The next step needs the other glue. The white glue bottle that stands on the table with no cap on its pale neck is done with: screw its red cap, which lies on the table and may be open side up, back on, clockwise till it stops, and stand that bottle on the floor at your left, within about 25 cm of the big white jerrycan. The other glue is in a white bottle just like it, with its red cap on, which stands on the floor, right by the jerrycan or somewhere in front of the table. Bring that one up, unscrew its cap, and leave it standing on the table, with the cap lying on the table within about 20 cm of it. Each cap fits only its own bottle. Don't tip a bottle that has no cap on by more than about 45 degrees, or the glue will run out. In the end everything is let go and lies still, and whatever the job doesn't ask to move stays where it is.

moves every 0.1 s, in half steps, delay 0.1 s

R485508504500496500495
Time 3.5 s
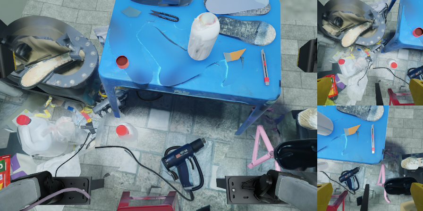C573 R586608302495590543600504502094 L406603303502587548600498500094

R468516508500492500495
R433534518503486499493
R404542525504480501495
R385550525504478501492
R381552524504480501494
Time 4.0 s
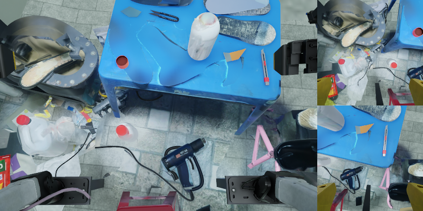C573 R573615306489590541599505516084 L406603303502587548600498500094

R381556524504480501493
R381558527504482501495
R382564530500482500495
R379570530498480499500
R379570530500480500500
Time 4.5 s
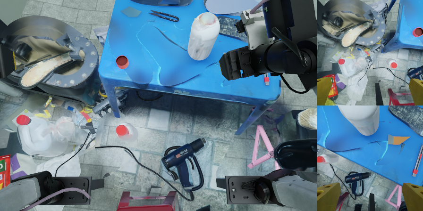C573 R545628312479589540593505537073 L406603303502587548600498500094

R379568530500478500500
R379568530500478500500
R376568531500476500500
R374564531503476499500
R370554536503474502500
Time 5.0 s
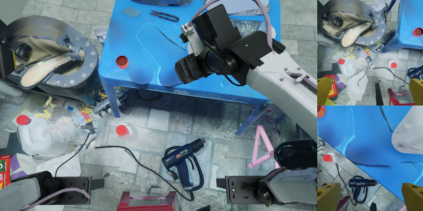C573 R519646318473590534584505555073 L406603303502587548600498500094

R364542542507472504500
R360538544508470506500
R363540541508470506500
R365540540507472507500
R380534540506480506500
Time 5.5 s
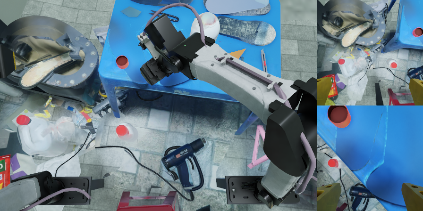C573 R494661325468590529572504569073 L406603303502587548600498500094

R391530541506486506500
R401524540506492506500
R411524537506496506500
R431516528504498505500
R448510521
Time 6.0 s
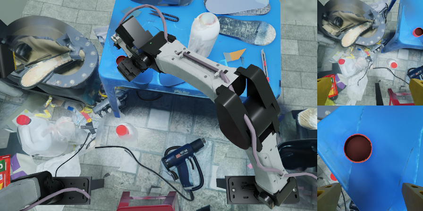C573 R475671333464589527567504574073 L406603303502587548600498500094

R465498513
R476490508503502507500
R482488505
R483488503
R483488503
R483488503
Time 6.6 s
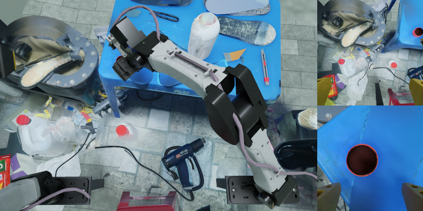C573 R472673334464589527566504575073 L406603303502587548600498500094

R483488503
R488492504
R493498503
hold
hold
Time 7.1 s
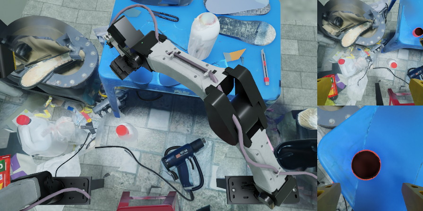C573 R470672334462588528567505574073 L406603303502587548600498500094

hold
hold
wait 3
R488500507
R475500512
R473512511
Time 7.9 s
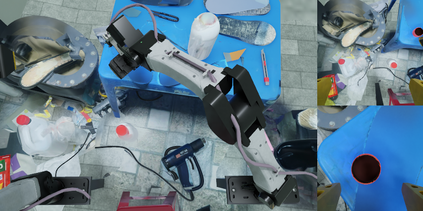C573 R468671336461588529567505574073 L406603303502587548600498500094

R479522506
R487526501496500495500
R492522502496500495500
R494516501
R497514501
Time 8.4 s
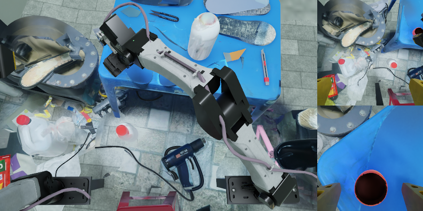C573 R463674339461588529566505575073 L406603303502587548600498500094

R500516500
R500520500
R501520498
R502516497
R503510495
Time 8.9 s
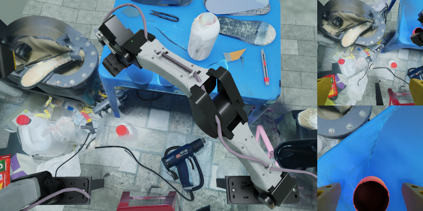C573 R462677340461588529566505575073 L406603303502587548600498500094

R503504495
R503504495
R505504496
R506506494
R503506495
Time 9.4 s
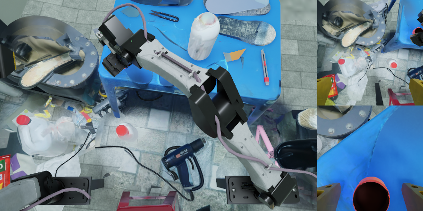C573 R462677340461588528566505575073 L406603303502587548600498500094

R502504497
R501504498
hold
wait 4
R503504499
R504510498
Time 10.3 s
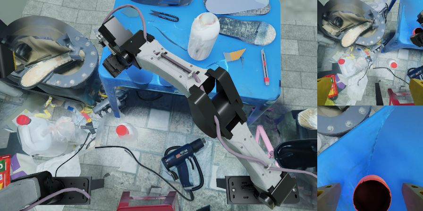C573 R462678339462588528566505575073 L406603303502587548600498500094

R504510498
R504510498
R505510496
R505510496
R505510496498500499460
R505510496498500499460
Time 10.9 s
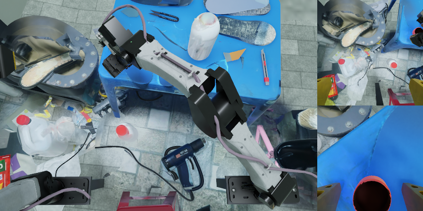C573 R462678339462588528566505575062 L406603303502587548600498500094

R505508496500500500480
R505506496500500500489
R506506494498500496490
R506506494498500496490
R510496492 L513504499509504494493
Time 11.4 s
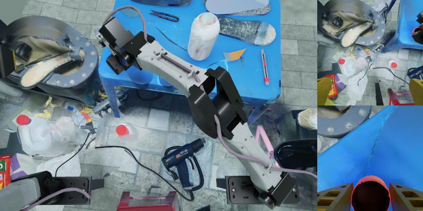C573 R462678339461588529566505575042 L406603303502587548600498500094

R512486489 L524508499516510487493
R523462479497500498490 L555512493534522470490
R532438471497502501490 L583506488552534458493
R543414457494508516490 L604508477559546448490
R546390452493516532490 L619510476560558442493
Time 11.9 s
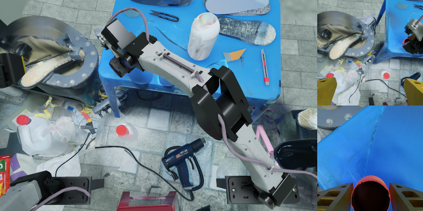C573 R466678335464590526567505574042 L413608305517575564599487489080

R552370443491524554490 L626514476556570441494
R557364435485528569490 L629516472553578442500
R573374426475530574490 L629514468550584447500
R579386420466530576490 L629514458545588450500
R570394417465526575490 L629516454539594456500
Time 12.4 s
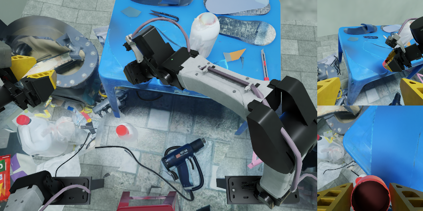C573 R480660321442576529572532561042 L434614305563532570577475442072

R561396416465524575490 L629522446532600463500
R542398425468526577490 L622534446520600473500
R533404436469530576490 L613542445512598482500
R523412443466532573490 L604540451504584491500
R520420451462534571490 L595538458494568498500
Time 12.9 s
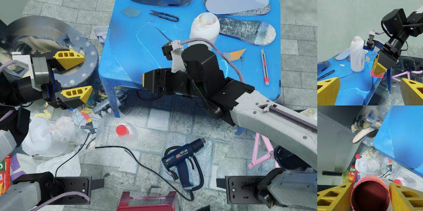C573 R490643307418545535557572540042 L460616301597501524524498403072

R519424457461530573490 L588520469493542500500
R519426457460526574490 L585494484503522499500
R518432459460520572490 L580482498508508498500
R517436461461516570490 L577482510508500498500
R513448473468510556490 L560484518507494500500
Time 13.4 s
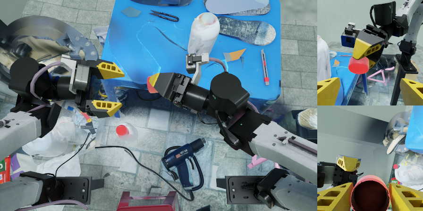C573 R493629299411510545520596517042 L479622294600501496496492400072

R512462482472508542490 L544484520507492500500
R508472491482504527490 L526484519508492498500
R506474494492502516490 L515484517508494498500
R505476496499502509490 L507486514507496497500
R505476496503502507490 L508484510508498498500
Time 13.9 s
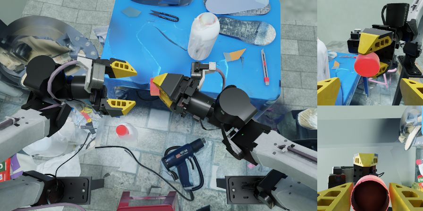C573 R495625297412499548500600502042 L485622295600502499499492400072

R505478496504502505490 L506484509507500497500
R503480495504500505490 L507484507506500499500
R502484497 L506486506
R501490498 L503492502
R501494498 L502496501
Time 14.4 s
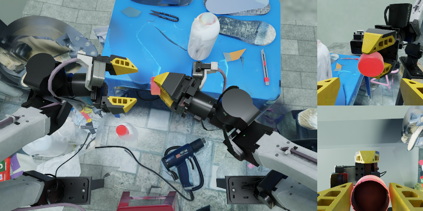C573 R495623296413497549498600502042 L486621296600501499499495400072

R500494500
R498498499
hold
hold
hold
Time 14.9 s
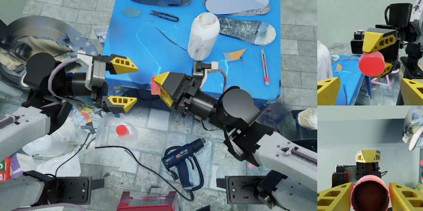C573 R495622296413496549497600503042 L486620296600501499499495400072

hold
L513498499
L527498499
L536500500
L536504504
L532506507
L526504508
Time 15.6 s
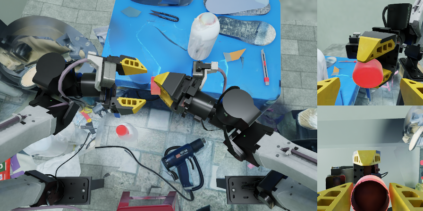C573 R495622296413496549497600503042 L492620295600501497497496400072

L521504509
L512506508
L510506507
L514506504
L517504504
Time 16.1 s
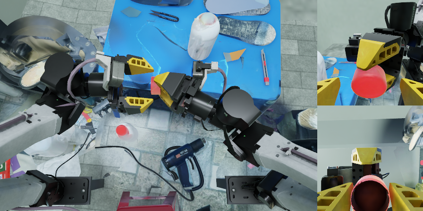C573 R495622296413496549497600503042 L496620296600501498498496400072

L516504506
L508504506
L504506505
L502506504
L501506503
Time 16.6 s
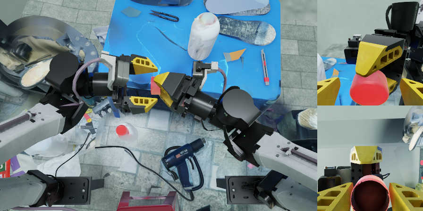C573 R495622296413496549497600503042 L498620296600502499499496400072

L501504503
L501504503
L501504503
hold
hold
hold
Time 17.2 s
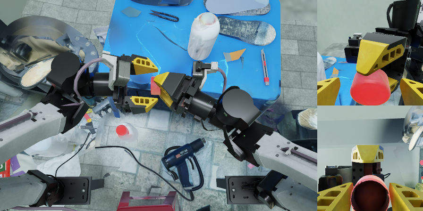C573 R495623296413496549497600503042 L498621296600502499499495400072

hold
L500498500501500498460
L500498500501500498460
L500500500500500500480
L499502502500500500489
L499500502500500500489
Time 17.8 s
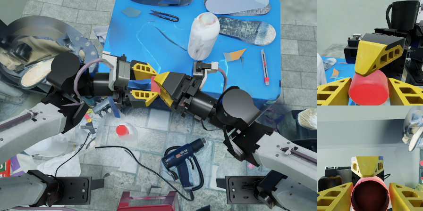C573 R495623296413496549497600503042 L498620296600502499499496400042

L499500502498500499489
hold
hold
hold
hold
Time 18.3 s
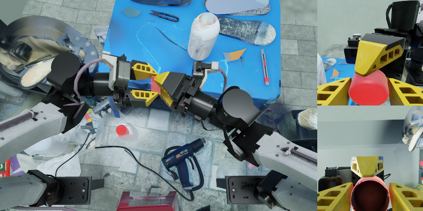C573 R495623296413496550497600503042 L498620296600501498498496400042

R500500500500500500529
R500498500500500500529
R500498500500500500517
hold
hold
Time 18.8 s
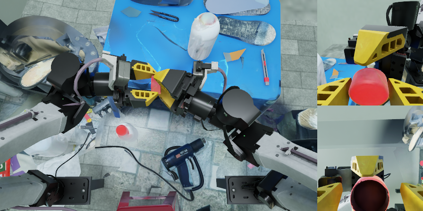C573 R495623296413496549497600503070 L498620296600501498498495400042

hold
R511498495 L489502498
R518498491 L479502498
R540500486507500497505 L461500498491496503490
R559504487512502493505 L443498499479492506490
R572512507525504483509 L440488494455484506490
R576514526541504474507 L446478491438478507490
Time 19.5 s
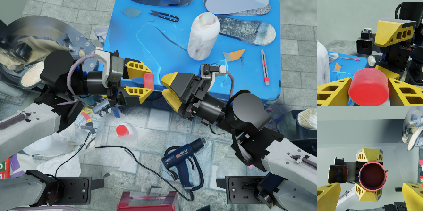C573 R501622294413496549498600505076 L493621298600504503504487401042

R574520544555504464510 L454474493423468507490
R572524547564502458507 L457470503416460507490
R568526550569502454509 L458462513416454507490
R567532551569500450507 L460452521419448506490
R567530551570500448500 L458448523422444506490
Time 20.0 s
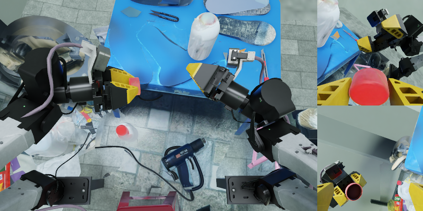C573 R517625306416496554519591536092 L484621297596522517527435429042

R567522554571500447500 L456448523423440507490
R566512556575500449500 L456452523423436507490
R567502561578500448500 L455452525427434509490
R568502564576500447500 L454454522430430509490
R569504562574502446500 L454456522431428510490
